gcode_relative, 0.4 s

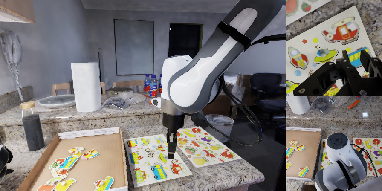R 368 130 79, 2 0 -100, -80 61 -2, 26. Camera 10 421 413, 87 -43 -25, -44 -90 0

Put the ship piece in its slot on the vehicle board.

G91 G1 X18.7 Y101.7 Z-2.9 A-0.1 B0.2 C11.4 S26.6
